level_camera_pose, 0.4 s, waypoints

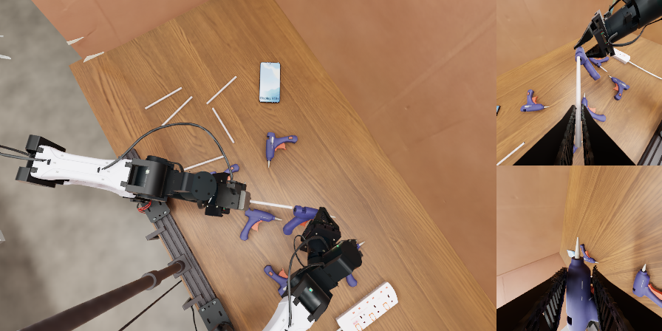R 196 801 32, 17 61 77, -30 78 -55, 31. L -2 746 68, 80 58 -13, -15 0 -99, 6. Camera 999, 1 98 21, 100 -1 0
R549700258517561577470578445031 L500686267580558487485500401006

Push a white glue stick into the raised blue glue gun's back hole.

R549700258517561577470578445000 L502686267579559486483500401000
